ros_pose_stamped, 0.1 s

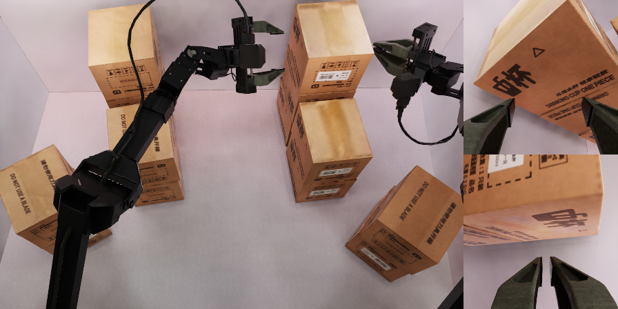R 594 -312 314, 71 64 -28, 35 2 94, 6. L 581 -96 311, 36 -88 -32, -75 -6 -66, 69. Camera 11 1 985, 44 0 -90, 0 -100 0
right_pose: {position: {x: 0.5939, y: -0.3119, z: 0.3138}, orientation: {x: 0.404, y: 0.692, z: 0.570, w: 0.180}}
right_gripper: {position: 0.0063}
left_pose: {position: {x: 0.5812, y: -0.0963, z: 0.3107}, orientation: {x: 0.454, y: -0.674, z: 0.571, w: 0.117}}
left_gripper: {position: 0.0688}

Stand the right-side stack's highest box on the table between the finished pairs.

right_pose: {position: {x: 0.5926, y: -0.3048, z: 0.3164}, orientation: {x: 0.405, y: 0.692, z: 0.570, w: 0.181}}
right_gripper: {position: 0.0058}
left_pose: {position: {x: 0.5811, y: -0.1062, z: 0.3040}, orientation: {x: 0.454, y: -0.675, z: 0.570, w: 0.117}}
